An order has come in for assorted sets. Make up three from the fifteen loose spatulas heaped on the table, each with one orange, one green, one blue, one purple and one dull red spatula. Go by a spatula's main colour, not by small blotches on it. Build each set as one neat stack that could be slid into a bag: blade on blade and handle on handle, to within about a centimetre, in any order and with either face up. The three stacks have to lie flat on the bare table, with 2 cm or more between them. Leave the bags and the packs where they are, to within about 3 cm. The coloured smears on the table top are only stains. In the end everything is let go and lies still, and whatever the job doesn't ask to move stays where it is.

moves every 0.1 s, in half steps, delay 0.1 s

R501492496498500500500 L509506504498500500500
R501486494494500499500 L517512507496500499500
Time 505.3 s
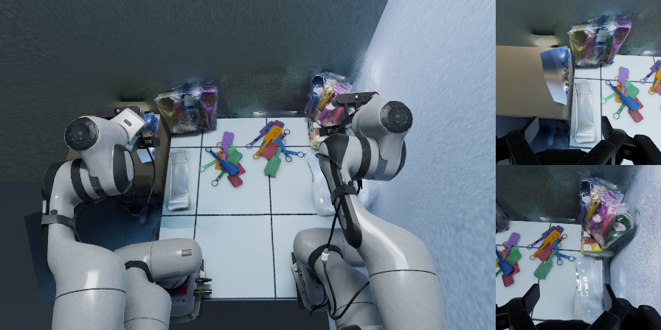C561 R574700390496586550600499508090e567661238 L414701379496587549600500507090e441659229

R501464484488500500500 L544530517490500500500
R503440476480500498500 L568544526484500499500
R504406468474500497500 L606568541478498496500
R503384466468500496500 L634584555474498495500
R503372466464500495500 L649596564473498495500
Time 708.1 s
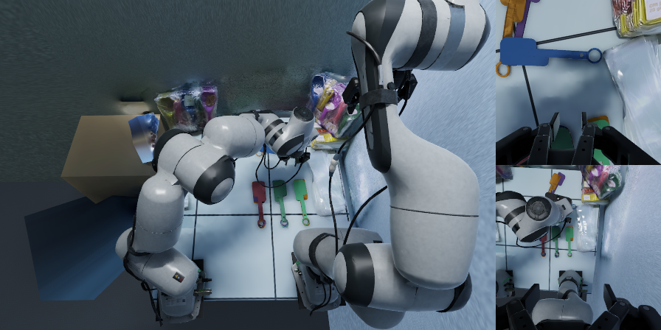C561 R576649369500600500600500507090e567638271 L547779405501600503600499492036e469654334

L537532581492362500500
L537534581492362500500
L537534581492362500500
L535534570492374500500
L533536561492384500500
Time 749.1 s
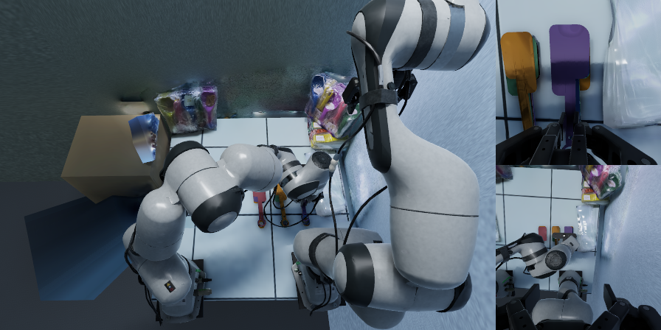C561 R576649369500600500600500507090e567638271 L557788360500600499600500504015e475648318

L512536500502492500490
L516532503502494500490
L515526505
L517520505
L517514507
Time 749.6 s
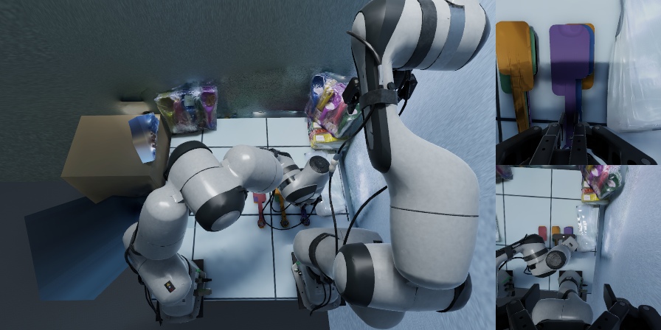C561 R576649369500600500600500507090e567638271 L557793359500600498600500506015e477649319

L517510507
L517508507
L517508507
L517508505
L517508505
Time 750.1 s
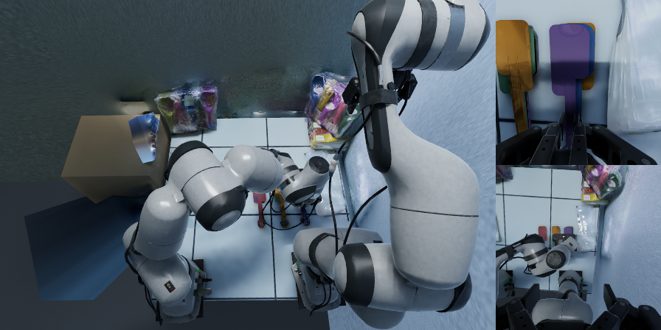C561 R576649369500600500600500507090e567638271 L557793359500600498600500507015e477650320

L515506507
L513504509
L507502507
L501500504
hold
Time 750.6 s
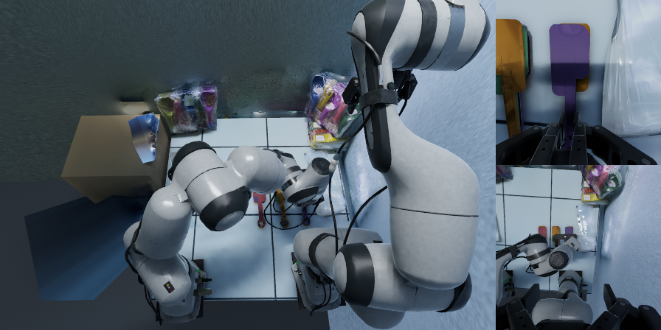C561 R576649369500600500600500507090e567638271 L559794360500600500600500508015e479651320

L496496499
L496496499
L496496497
L496496497
L496496497
L496496497
L496496497
L496496497
L496496497500500502514
L496496497500500500514
L498496500500500500514
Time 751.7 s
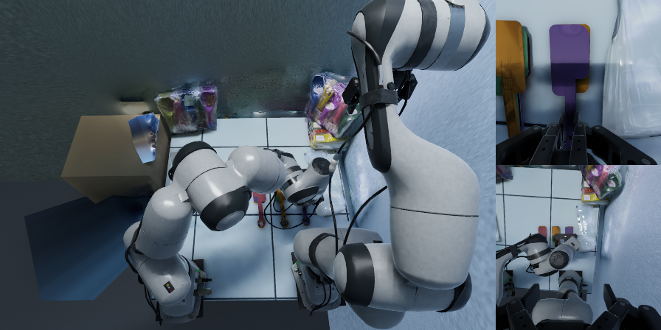C561 R576649369500600500600500507090e567638271 L559794360500600500600500508018e479651320

L500494500500500500507
L498488500
L498480498
L489456496
L477436491
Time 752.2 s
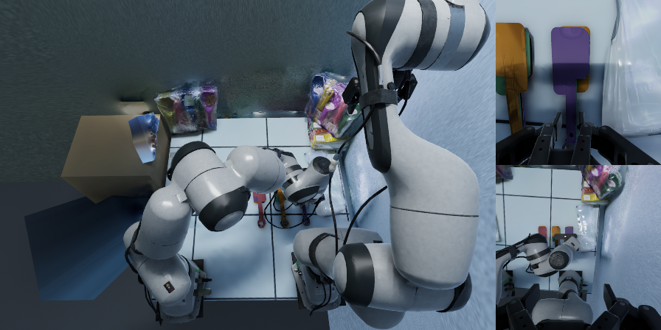C561 R576649369500600500600500507090e567638271 L559793360499600500600501508029e477650319

L443402479500500500540
L410376468498500498540
L384358457498500498540
L369348452497500495540
L386366457497502495535
